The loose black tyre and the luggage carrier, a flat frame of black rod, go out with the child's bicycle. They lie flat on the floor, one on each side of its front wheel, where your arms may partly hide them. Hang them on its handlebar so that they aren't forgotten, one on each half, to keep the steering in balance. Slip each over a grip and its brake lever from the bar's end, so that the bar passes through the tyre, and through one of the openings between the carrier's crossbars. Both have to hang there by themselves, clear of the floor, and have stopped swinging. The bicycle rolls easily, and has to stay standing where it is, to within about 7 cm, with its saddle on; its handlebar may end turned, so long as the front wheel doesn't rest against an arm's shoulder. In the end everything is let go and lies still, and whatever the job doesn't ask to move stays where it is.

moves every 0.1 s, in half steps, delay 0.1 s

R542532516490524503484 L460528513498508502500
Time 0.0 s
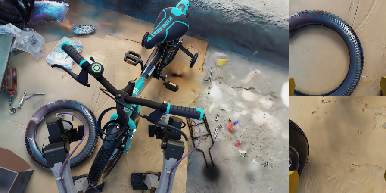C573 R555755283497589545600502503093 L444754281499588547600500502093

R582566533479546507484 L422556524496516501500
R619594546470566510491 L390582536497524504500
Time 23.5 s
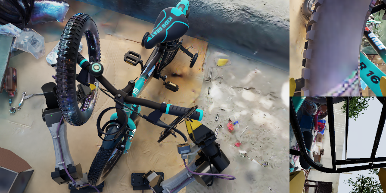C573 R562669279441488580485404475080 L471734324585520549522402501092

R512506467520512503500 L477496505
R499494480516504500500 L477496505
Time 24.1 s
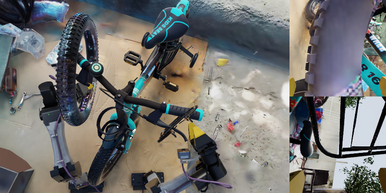C573 R565672274448483584483406470080 L468735325584521550523403502092

R495490495506498503500 L468490496503504494500
R496492497 L458488495503504494500
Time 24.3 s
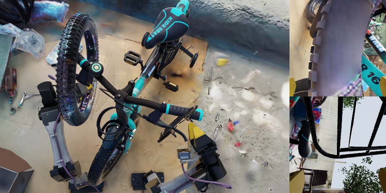C573 R565671274448481583484406469080 L466735325584521550523403502092

R496496497 L439484488505500493500
L434486483504498488500
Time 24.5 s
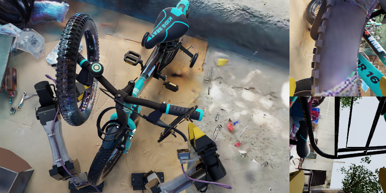C573 R565670274448480583485407468080 L463734325584521551523403501092

L438486482504498488500
L449484485506500489500
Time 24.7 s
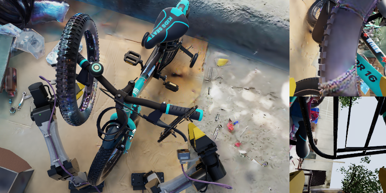C573 R564670273448479583485407467080 L458733324582520553522403501092

L459482489506502489500
L465486489506502489500
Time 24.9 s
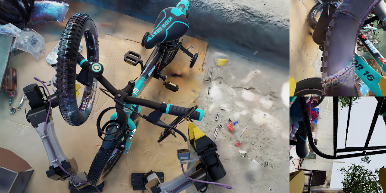C573 R564670273448479583485407467080 L454732323582518555521402501092

L467486490505502491500
L471488492505502491500
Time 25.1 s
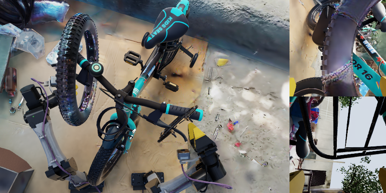C573 R564670273448479583485407467080 L452732322581517556521402500092

L473488492505502491500
L475488493503502490500
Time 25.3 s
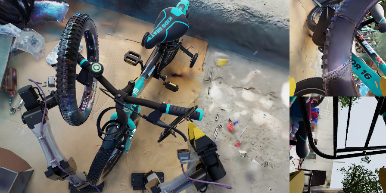C573 R564670273448479583485407467080 L450731322581517556520402500092

L475488493503502490500
L474488495503502490500
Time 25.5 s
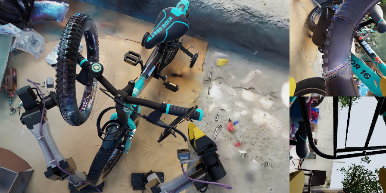C573 R564670273448479583485407467080 L449731322581516557520402500092

L481492493503504492500
L486492496503504492500
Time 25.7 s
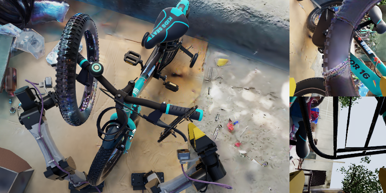C573 R564670273448479583485407467080 L447730321580516557520402499092

L490494497503504492500
L491496495501504490500
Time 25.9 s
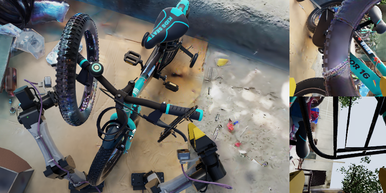C573 R564670273448479583485407467080 L447730321580516557520402499092

L491496495501504490500
L491496495501504490500
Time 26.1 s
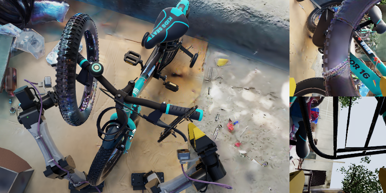C573 R564670273448479583485407467080 L447730321581516557520402499092

L492498497501502492500
L494498499
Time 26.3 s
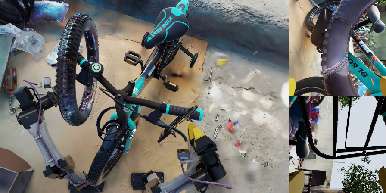C573 R564670273448479583485407467080 L446730321581514557518402498092

hold
hold
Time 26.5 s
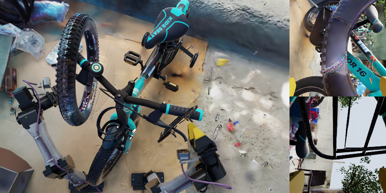C573 R564670273448479583485407467080 L446730321582513556517401498092

L497502504
L497502504
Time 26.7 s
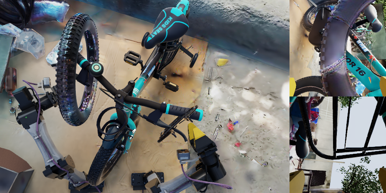C573 R564670273448479583485407467080 L446729320582512556516401498092

L497502504
hold
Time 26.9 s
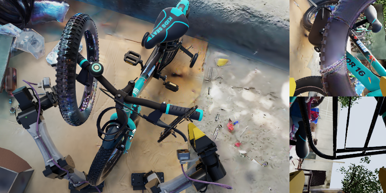C573 R564670273448479583485407467080 L446729321582512556515401498092

hold
hold
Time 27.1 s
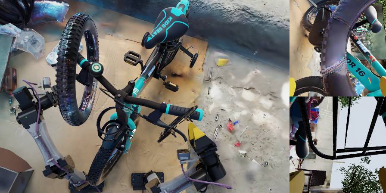C573 R564670273448479583485407467080 L446730321582512556515401498092

hold
hold
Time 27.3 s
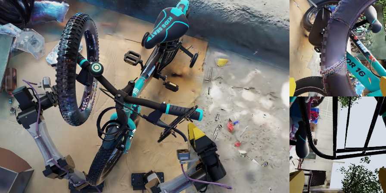C573 R564670273448479583485407467080 L446730321582512556516401498092

hold
hold
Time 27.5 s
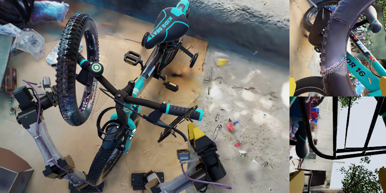C573 R564670273448479583485407467080 L446730321582512556516401498092

hold
hold
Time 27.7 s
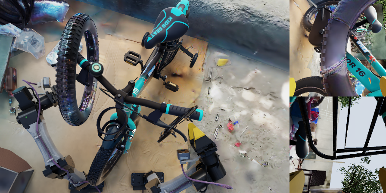C573 R564670273448479583485407467080 L446730321582512556516401498092

hold
hold
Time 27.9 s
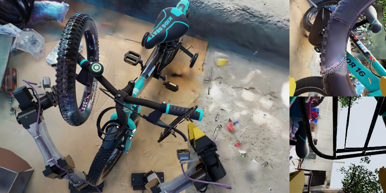C573 R564670273448479583485407467080 L446730321582512556516401498092

hold
hold
